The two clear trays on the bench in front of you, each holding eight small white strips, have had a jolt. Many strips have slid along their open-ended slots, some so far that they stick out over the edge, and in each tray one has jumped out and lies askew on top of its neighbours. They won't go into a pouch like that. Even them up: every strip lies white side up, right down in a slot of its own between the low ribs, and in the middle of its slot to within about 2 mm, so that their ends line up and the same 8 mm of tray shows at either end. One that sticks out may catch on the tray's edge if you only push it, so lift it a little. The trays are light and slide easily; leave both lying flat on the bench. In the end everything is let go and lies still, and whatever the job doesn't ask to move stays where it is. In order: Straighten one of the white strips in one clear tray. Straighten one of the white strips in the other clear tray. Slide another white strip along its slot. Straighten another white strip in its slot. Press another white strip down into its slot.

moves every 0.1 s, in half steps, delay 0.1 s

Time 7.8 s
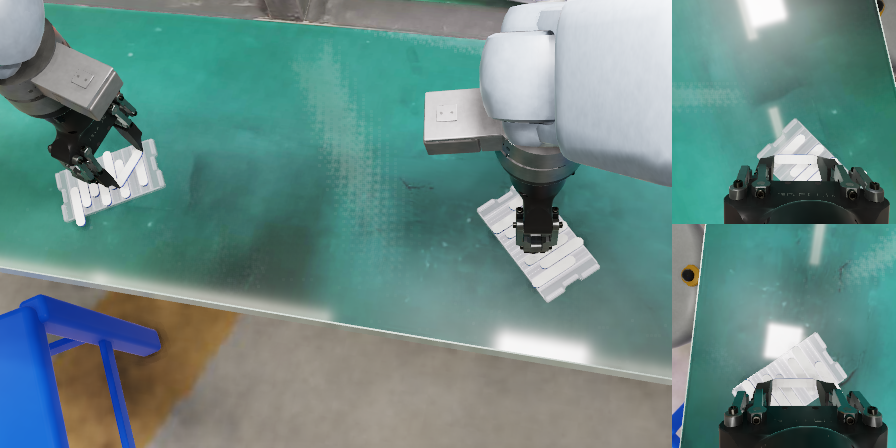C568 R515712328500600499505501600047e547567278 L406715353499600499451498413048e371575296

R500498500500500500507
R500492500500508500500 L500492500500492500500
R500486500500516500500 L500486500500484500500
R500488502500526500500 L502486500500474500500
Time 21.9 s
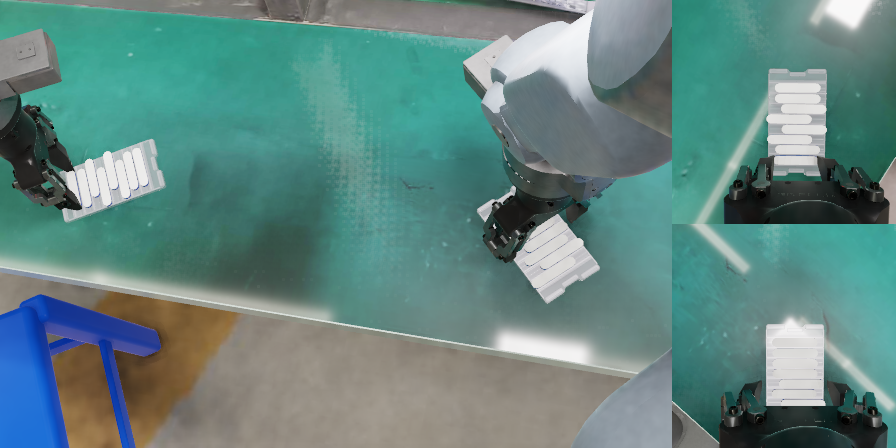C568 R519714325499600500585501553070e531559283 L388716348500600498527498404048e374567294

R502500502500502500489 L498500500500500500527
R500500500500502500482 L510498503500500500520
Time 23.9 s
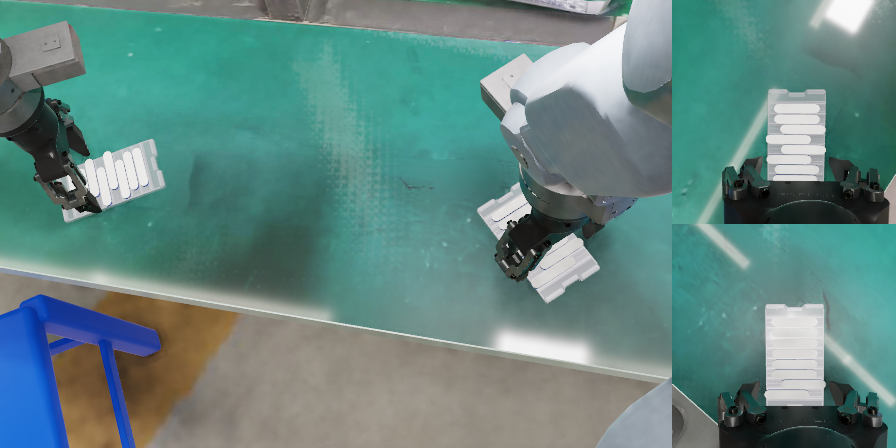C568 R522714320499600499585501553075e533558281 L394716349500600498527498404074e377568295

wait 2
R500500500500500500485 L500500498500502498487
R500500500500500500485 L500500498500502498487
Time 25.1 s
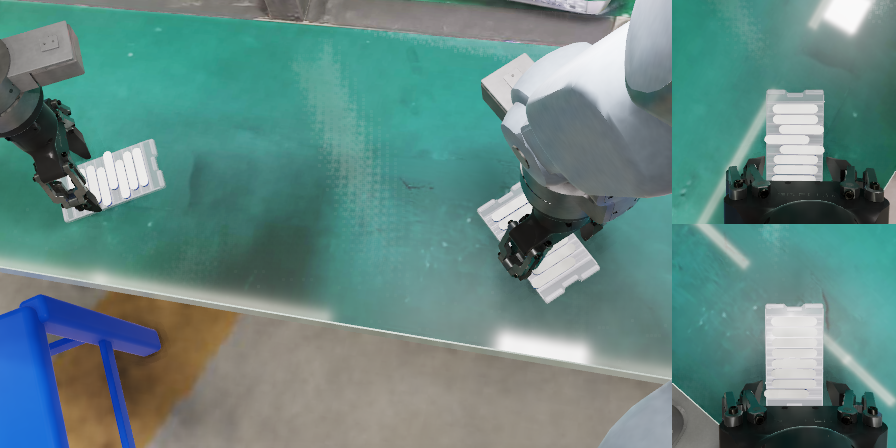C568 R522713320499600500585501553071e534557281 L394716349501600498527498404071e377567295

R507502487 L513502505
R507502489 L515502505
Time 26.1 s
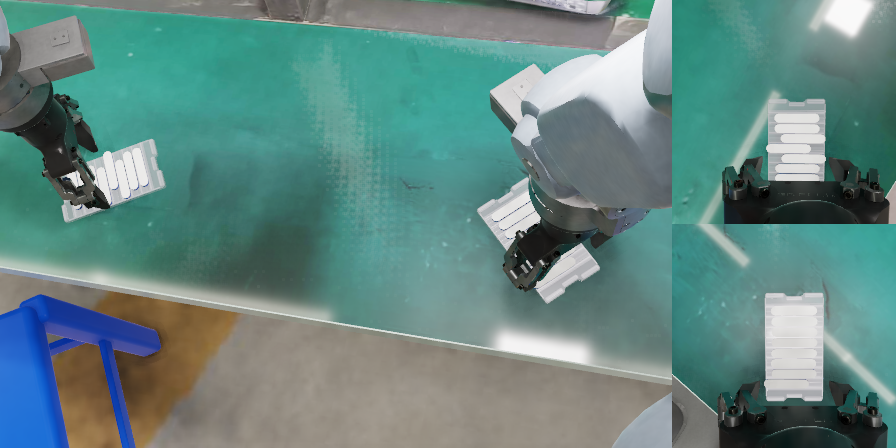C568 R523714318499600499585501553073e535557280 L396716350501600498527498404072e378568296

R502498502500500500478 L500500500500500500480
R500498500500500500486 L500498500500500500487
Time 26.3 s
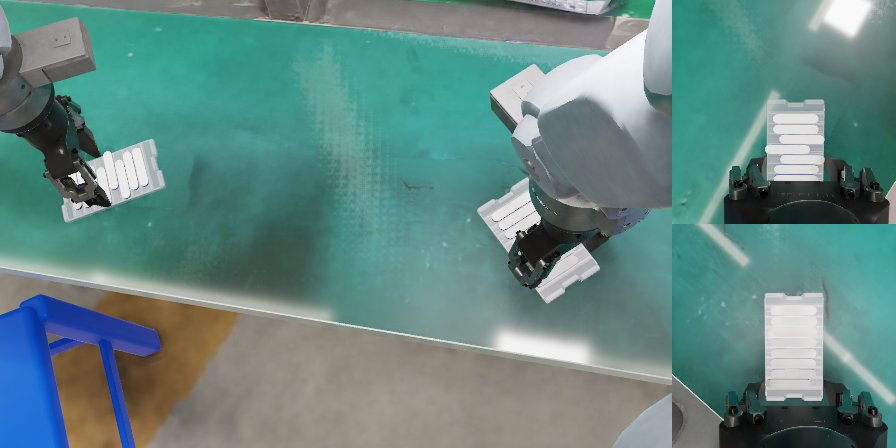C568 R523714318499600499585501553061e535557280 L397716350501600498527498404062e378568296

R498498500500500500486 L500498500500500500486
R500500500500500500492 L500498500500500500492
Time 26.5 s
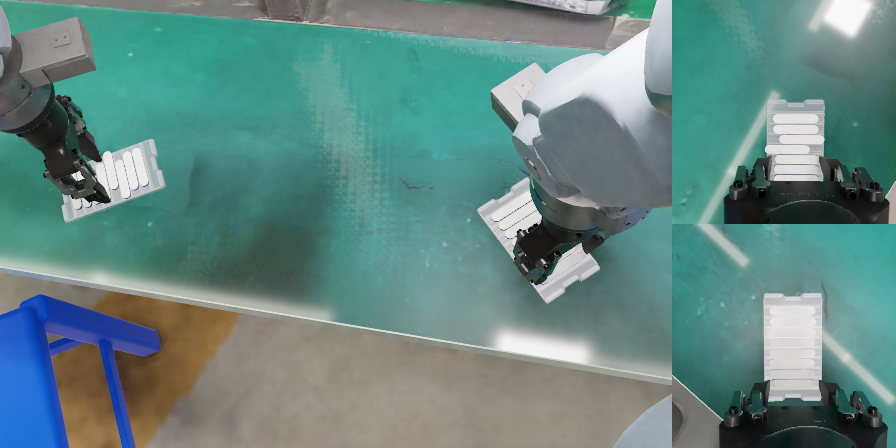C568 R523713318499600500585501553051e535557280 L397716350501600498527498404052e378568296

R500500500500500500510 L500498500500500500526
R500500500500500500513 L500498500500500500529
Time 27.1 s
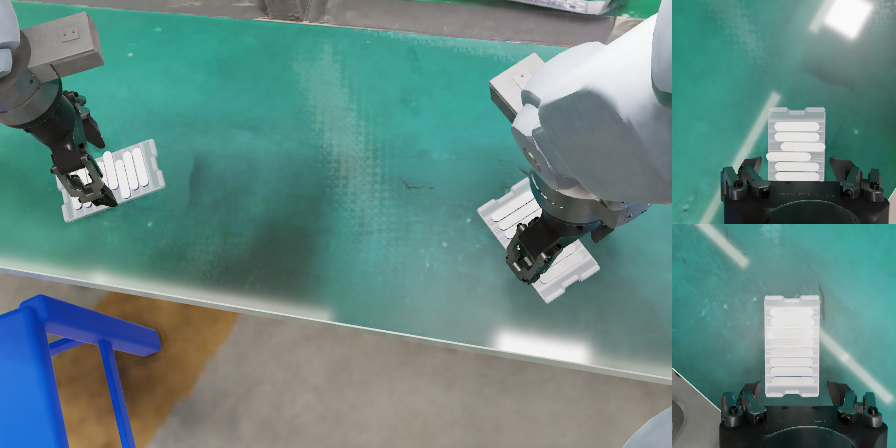C568 R523709318500600500585501553073e535553278 L399716351501600498527498404076e380568296

R495448509500500500512
R494466503
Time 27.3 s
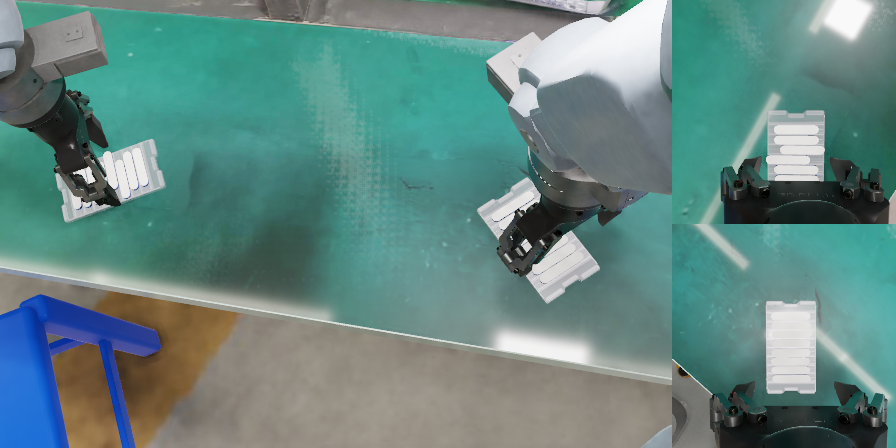C568 R523703319500600500585500553086e535549276 L399716351501600498527498404076e380569296

R494474505500500500515e479478494
R494478505500500500515e476480496
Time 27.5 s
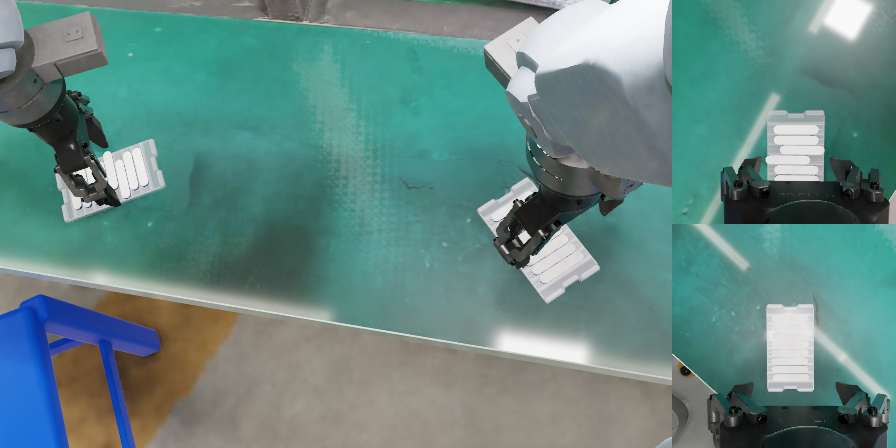C568 R523700320500600500585500552089e534546274 L399716351501600498527498404076e380569296

R495478507500500500511
R496482504
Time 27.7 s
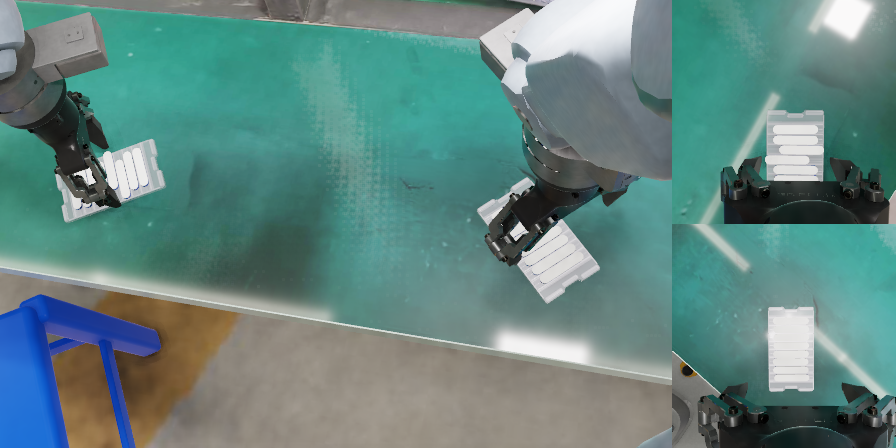C568 R522698320500600500585500552100e531545274 L399716351501600498527498404076e380569297

R496486504
R496488504
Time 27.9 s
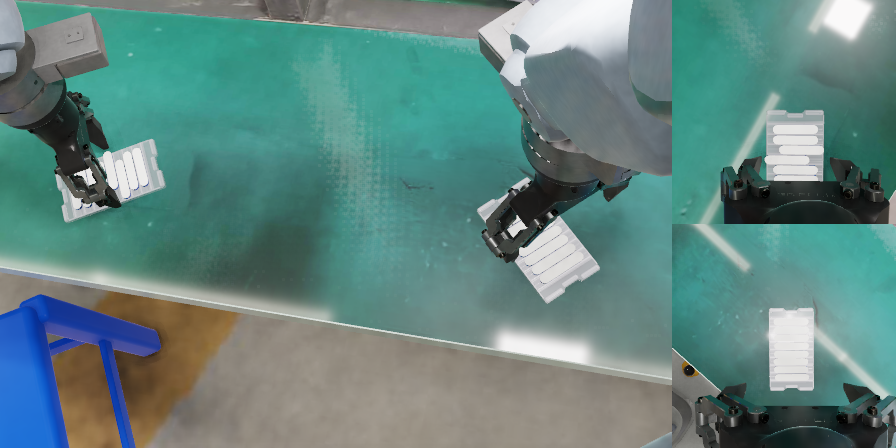C568 R522696321500600500585501552102e531544273 L399717351501600498527498404076e380569297

R496486504
R495486507e484488498
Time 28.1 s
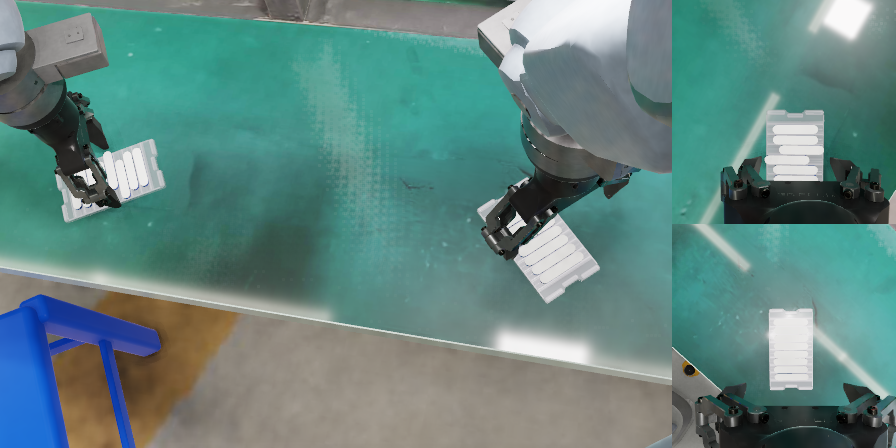C568 R522695321500600499585501552102e531543273 L399717351501600498527498404076e380569297

R495488507e482490500
R498494504
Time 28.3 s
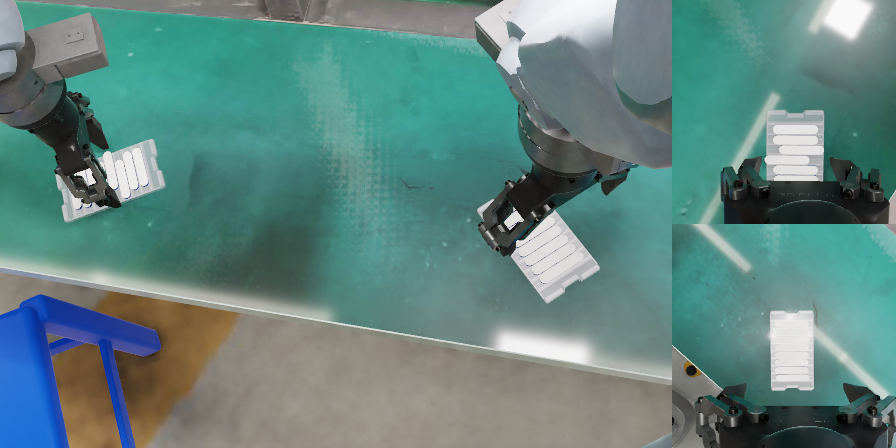C568 R521694321499600499585501552102e529542273 L399717351501600498527498404076e380569297

hold
hold
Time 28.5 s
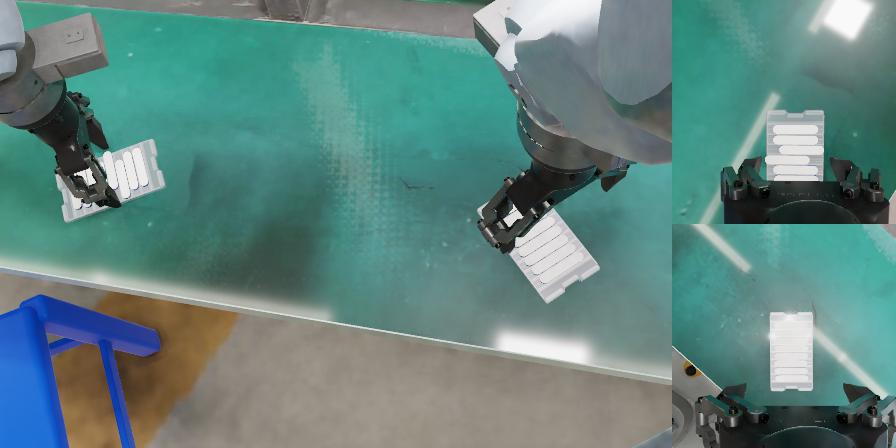C568 R521693322500600499585501552102e529541273 L399717351501600498527498404076e380569297

hold
L500498500500500500485
L498498500500500500485
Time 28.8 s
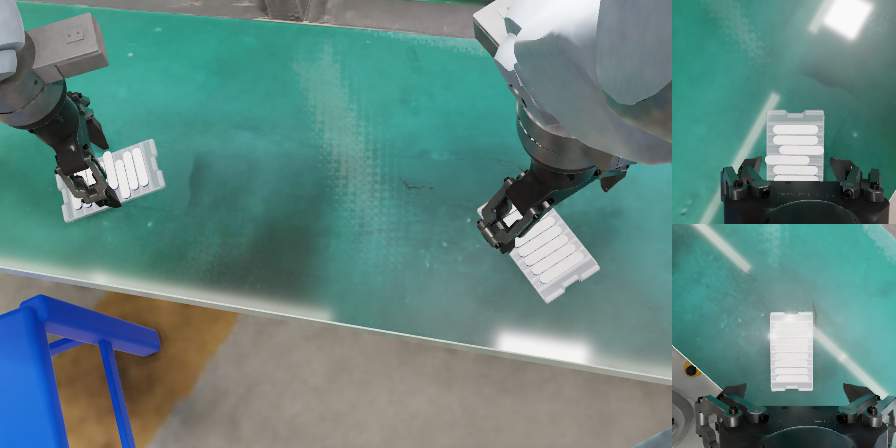C568 R521693322500600499585501552102e529541273 L399717351501600498527498404074e380569297

L500498500500500500479
L500498500500500500486
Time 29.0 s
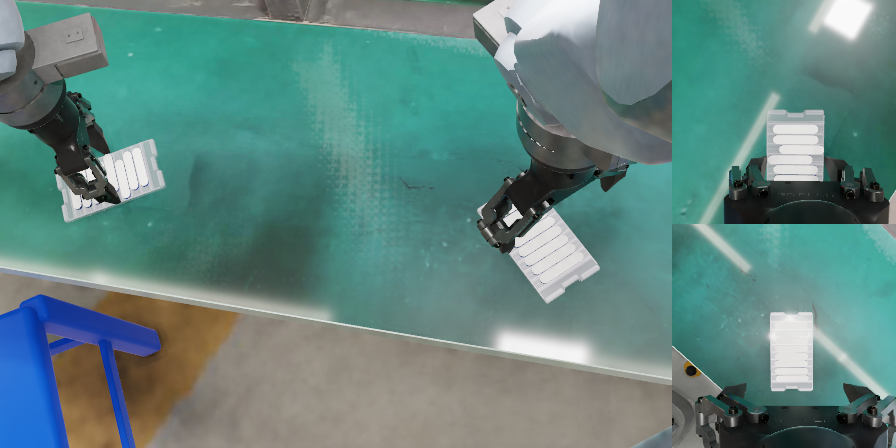C568 R521693322500600499585501552102e529541273 L399717351501600498527498404062e380569297

L500498500500500500486
L500498500500500500492
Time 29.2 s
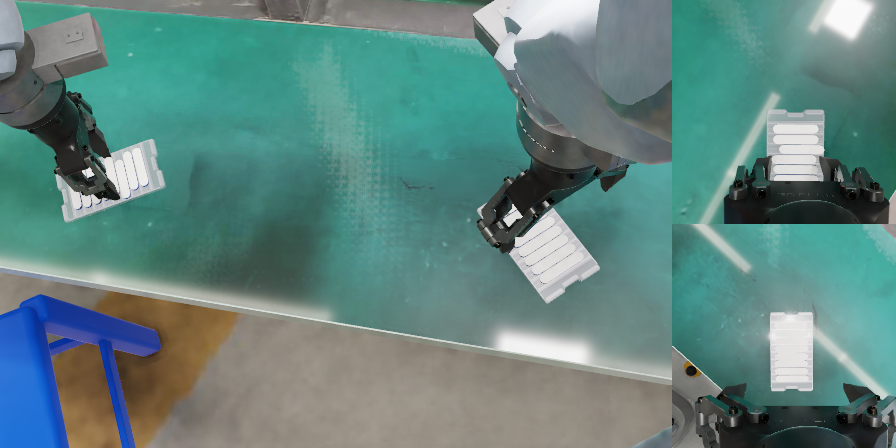C568 R521693322500600499585501552102e529541273 L399717351501600498527498404052e380569297

L500496500500500500523
L500498500500500500525
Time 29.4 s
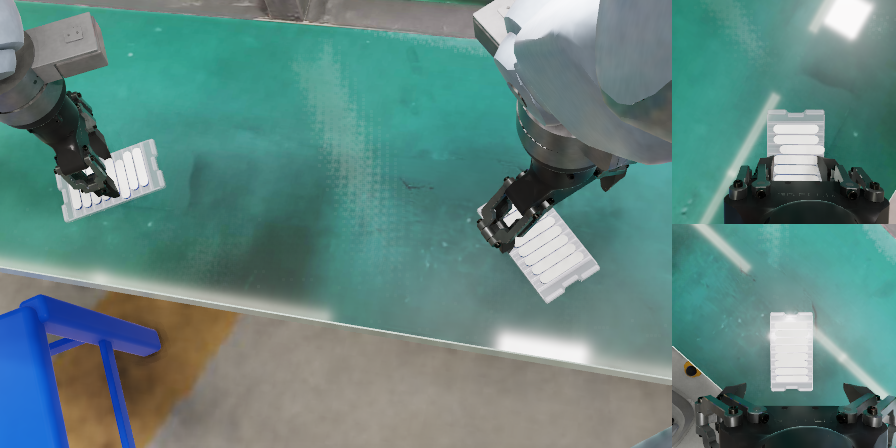C568 R521693322500600499585501552102e529541273 L399716351501600498527498404051e380569296

L504500502500500500519
L510500503500500500505
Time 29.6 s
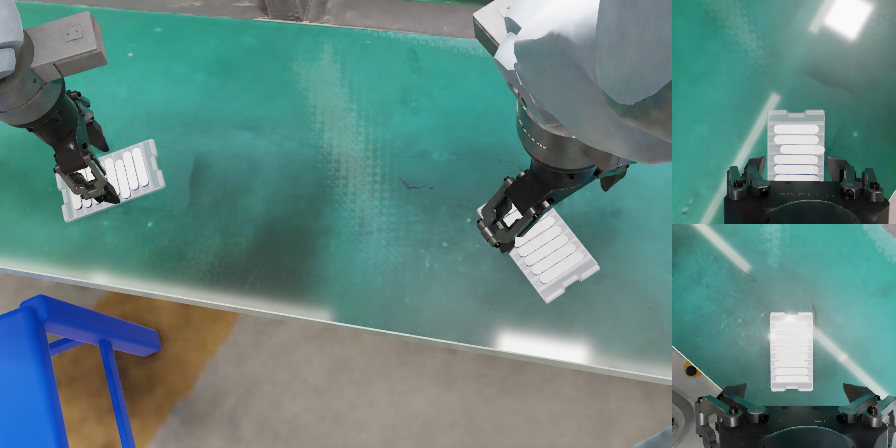C568 R521693322500600499585501552102e529541273 L399716351501600498527498404070e380568296

L515502505
L517502504
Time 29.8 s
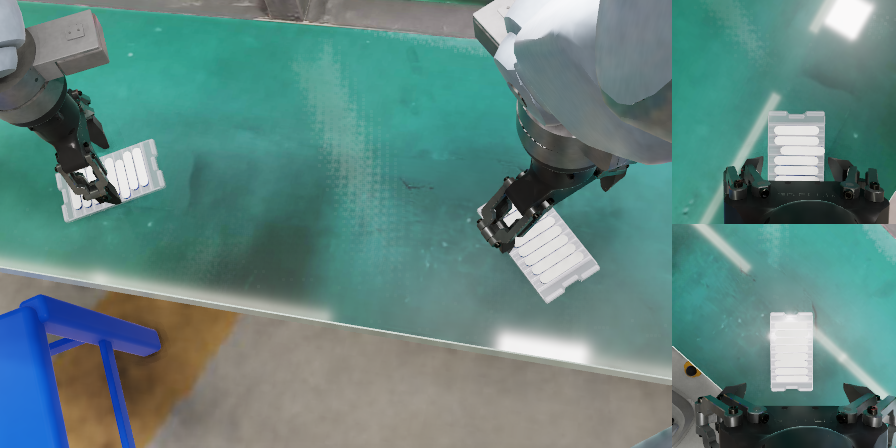C568 R521693322500600499585501552102e529541273 L400716351501600498527498404072e380569297

L510504503
L506502501
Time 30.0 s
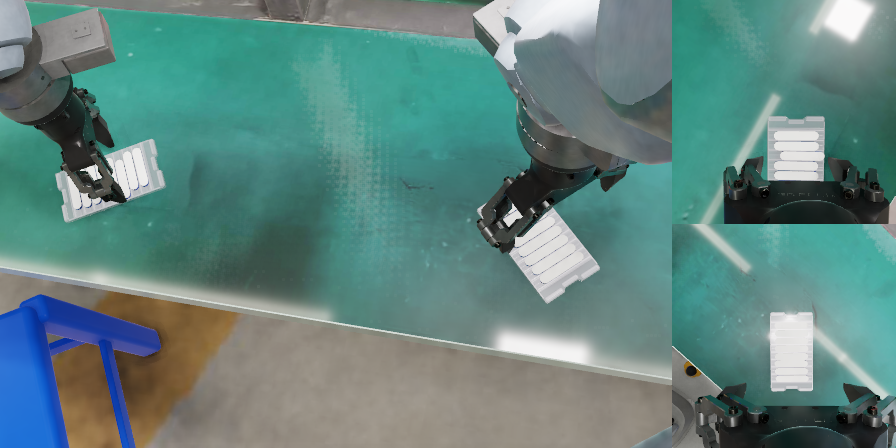C568 R521693322500600499585501552102e529541273 L401716352501600498527498404072e381569297

L504502500
hold
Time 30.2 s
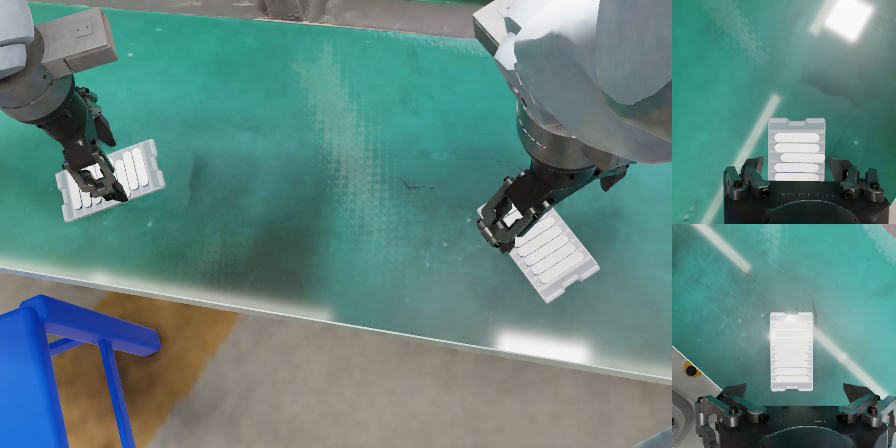C568 R521693322500600499585501552102e529541273 L402716352501600498527498404072e381569297

hold
hold
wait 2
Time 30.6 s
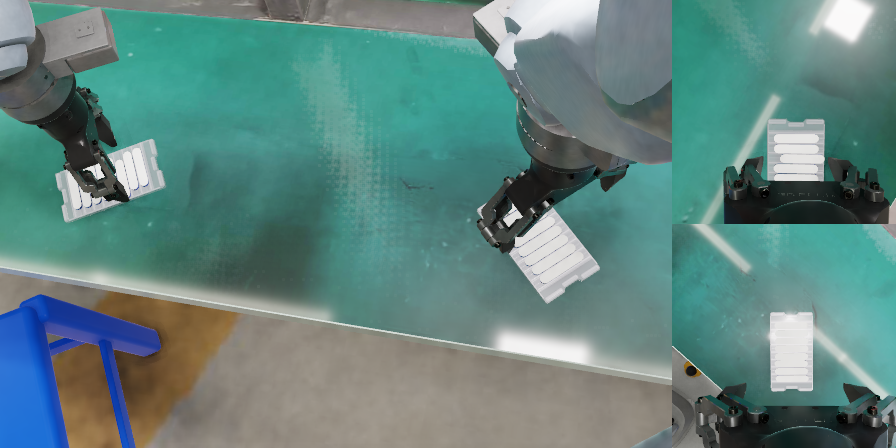C568 R521693322500600499585501552102e529541273 L402716352501600498527498404072e381569297

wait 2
L500500500500500500489
L500500502500500500489
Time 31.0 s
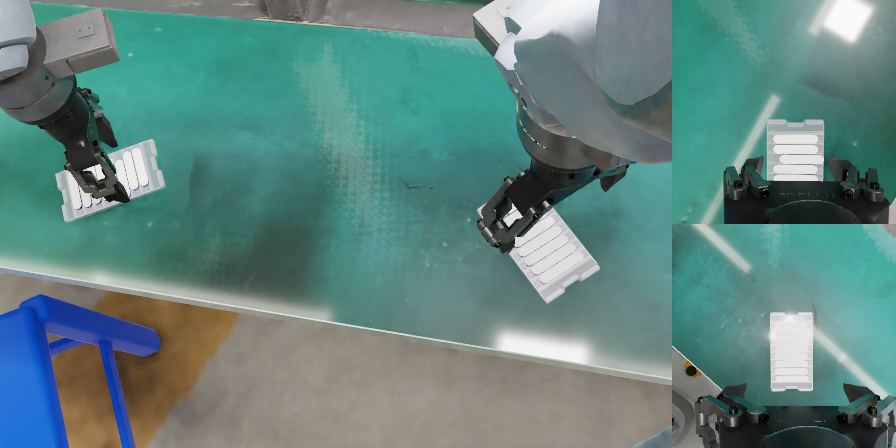C568 R521693322500600499585501552102e529541273 L402716352501600498527498404071e381569297

L500500502500500500481
L500498500500500500487
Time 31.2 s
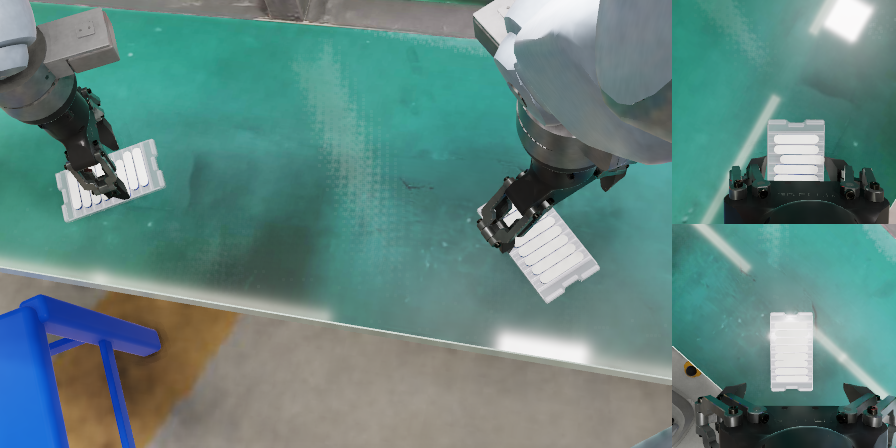C568 R521693322500600499585501552102e529541273 L402716352501600498527498404062e381569297

L500498498500500500486
L500498500500500500492
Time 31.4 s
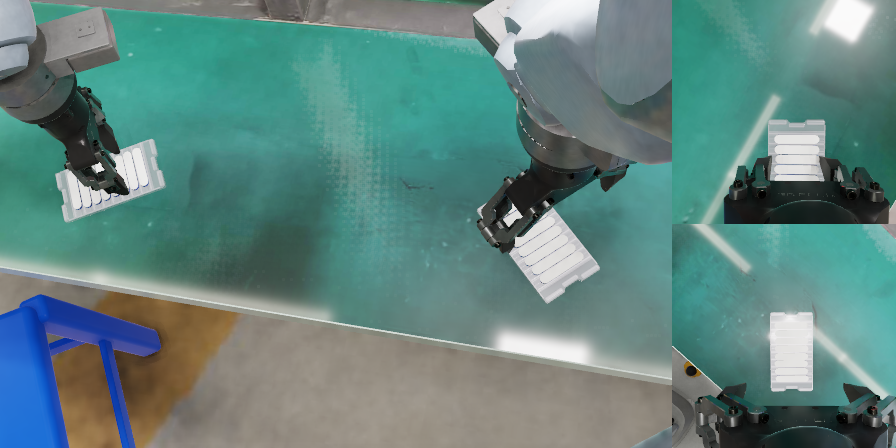C568 R521693322500600499585501552102e529541273 L402716352501600498527498404052e382569297

L500498500500500500511
L500498502500500500513
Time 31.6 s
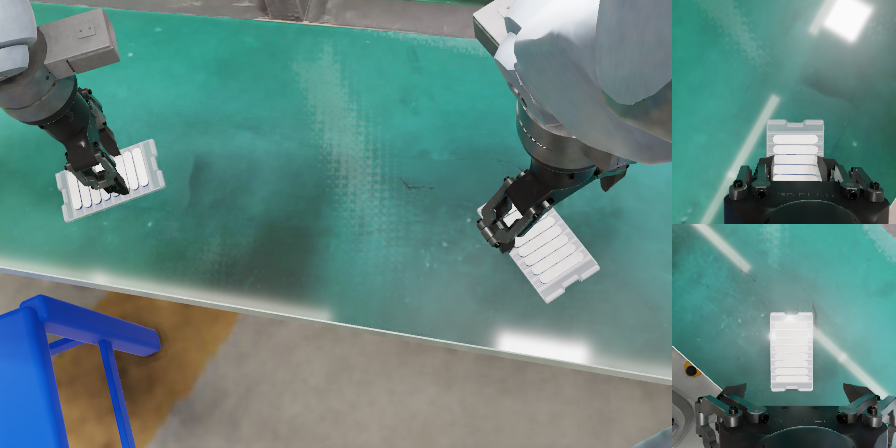C568 R521693322500600499585501552102e529541273 L402716351501600498527498404049e382569297

L498478502500500500524
L496460500502500500517
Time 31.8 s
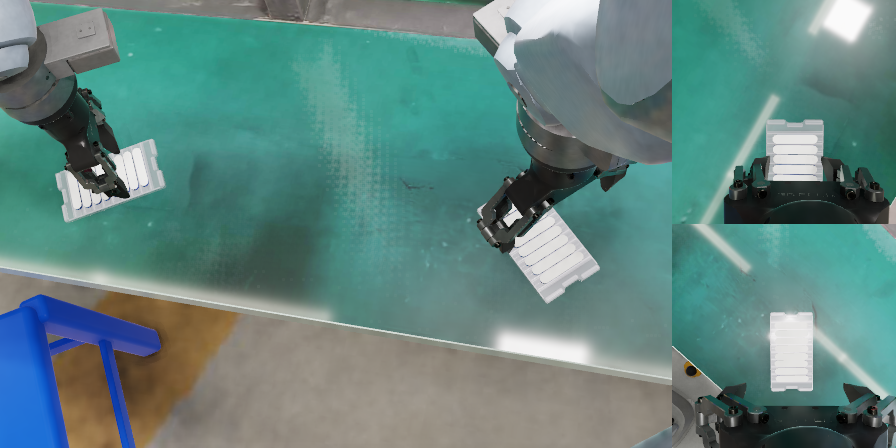C568 R521693322500600499585501552102e529541273 L402716351501600498527498404060e381568297

L488434499502500500526
L477420490500500502518
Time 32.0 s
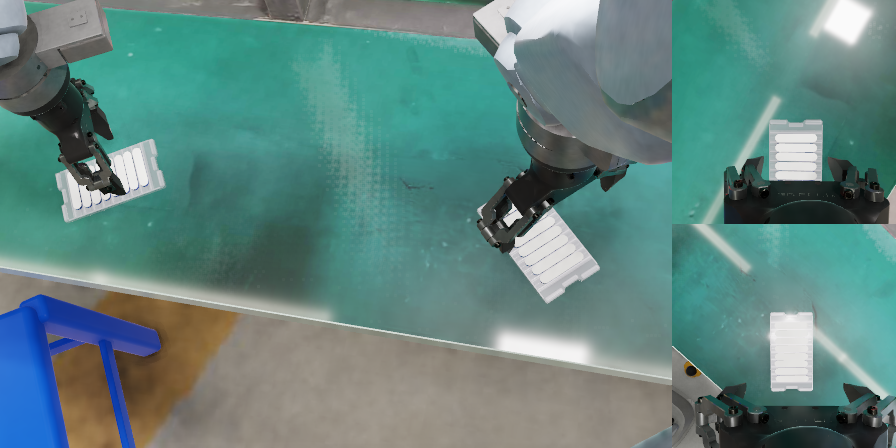C568 R521693322499600499585501552102e529541273 L402711352501600498527498404074e381565295

L467420491500500502526
L463430488500502500517e467450465
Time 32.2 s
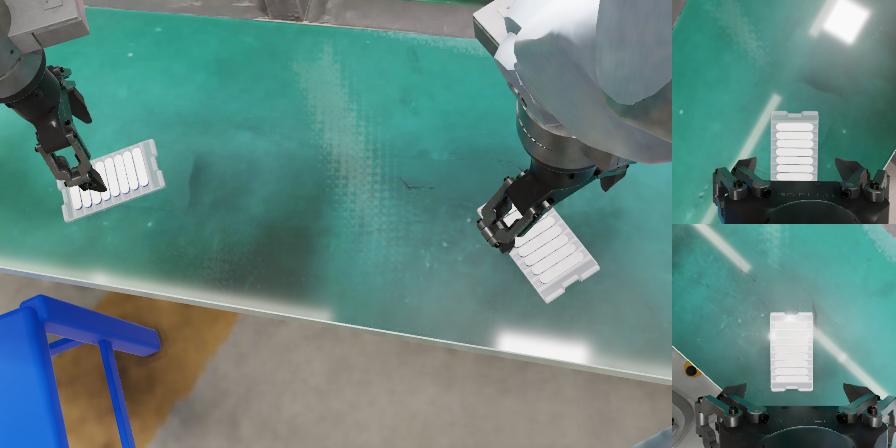C568 R521693322499600499585501552102e529541273 L400702351501600499527499404089e378559292

L473464491498500500511e476474480
L491488495
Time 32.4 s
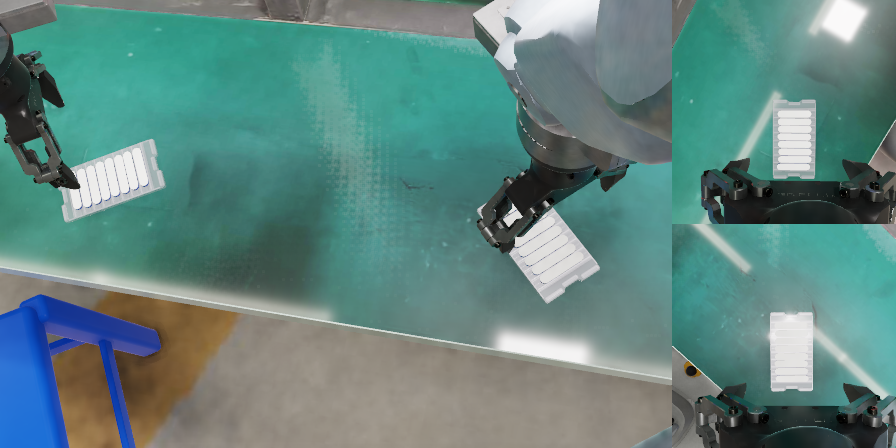C568 R521693322499600499585501552102e529541273 L396696350501600499527498404101e376554289

hold
hold
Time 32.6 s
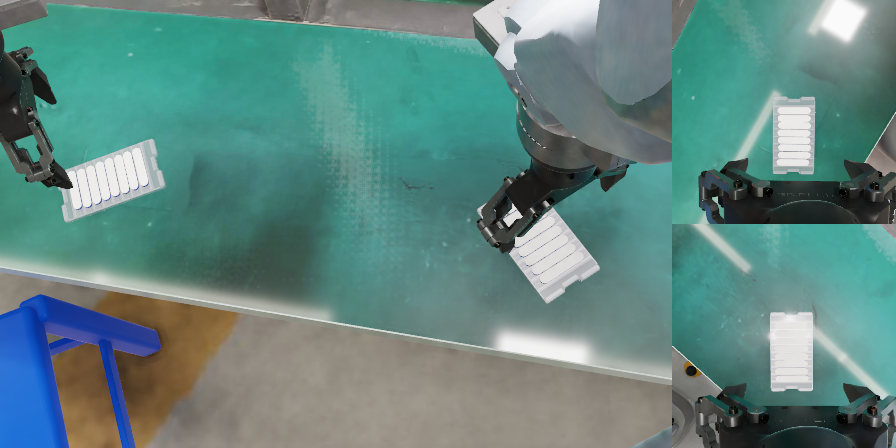C568 R521693322499600499585501552102e529541273 L396695350501600498527498404103e375554289

hold
hold
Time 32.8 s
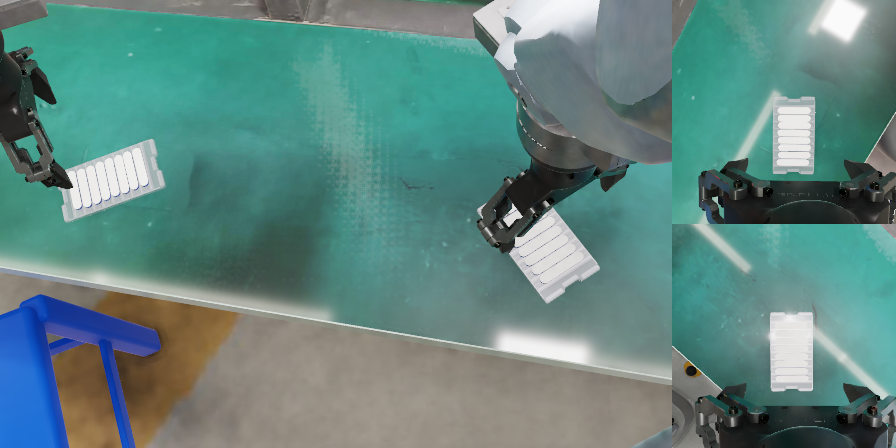C568 R521693322499600499585501552102e529541273 L396695350501600498527498404103e375554289

hold
hold
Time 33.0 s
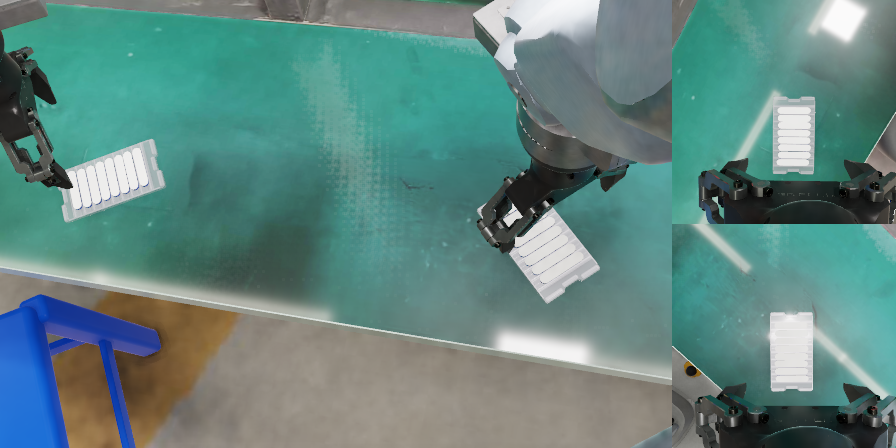C568 R521693322499600499585501552102e529541273 L396695350501600498527498404103e375554289

hold
hold
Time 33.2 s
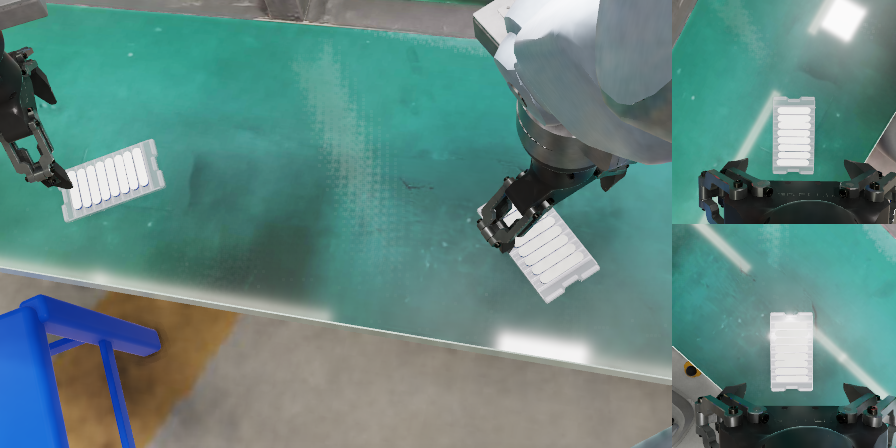C568 R521693322499600499585501552102e529541273 L396695350501600498527498404103e375554289

hold
hold
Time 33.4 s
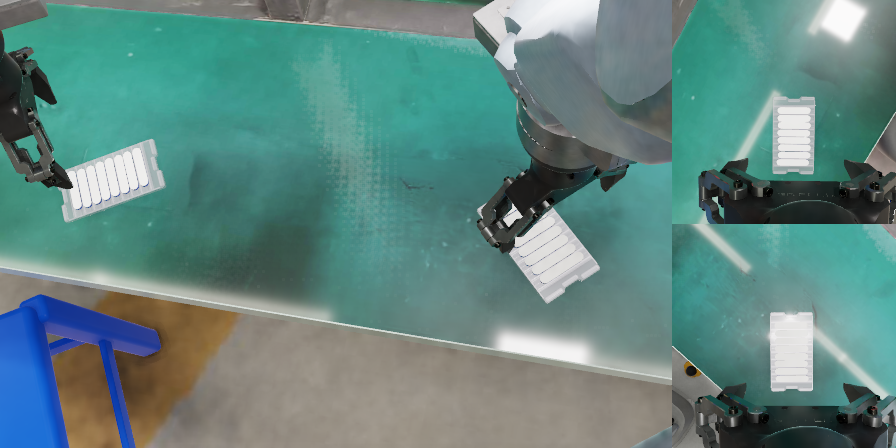C568 R521693322499600499585501552102e529541273 L396695350501600498527498404103e375554289

hold
hold
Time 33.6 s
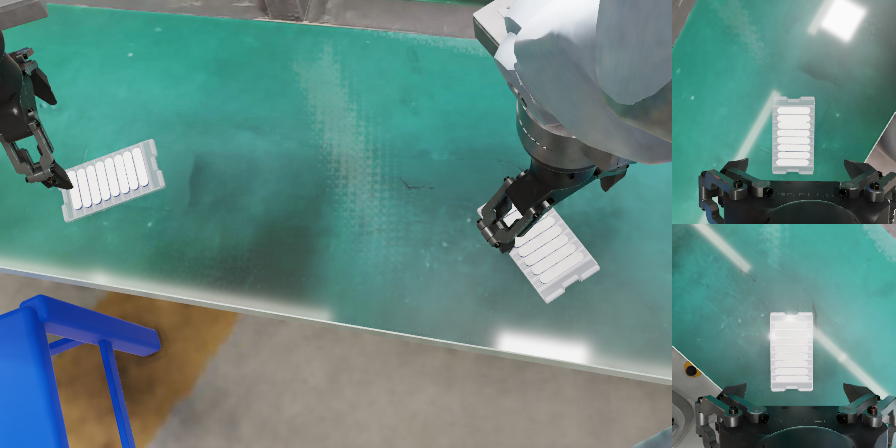C568 R521693322499600499585501552102e529541273 L396696350501600498527498404103e375554289

hold
hold
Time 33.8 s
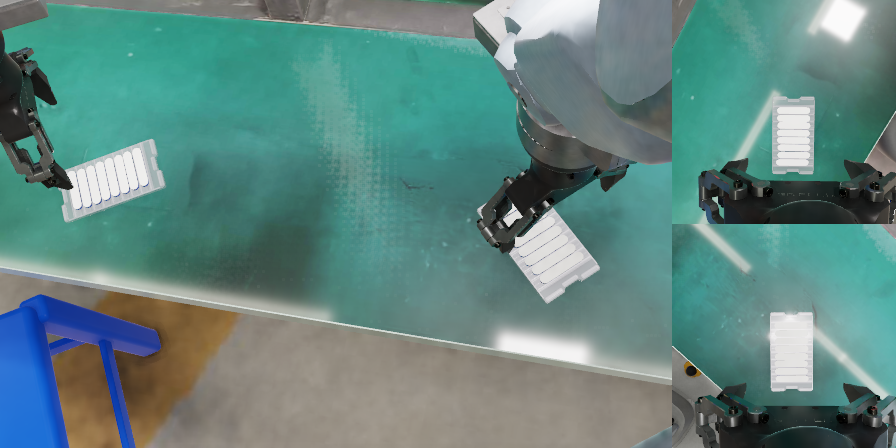C568 R521693322499600499585501552102e529541273 L396696350501600498527498404103e375554289

done
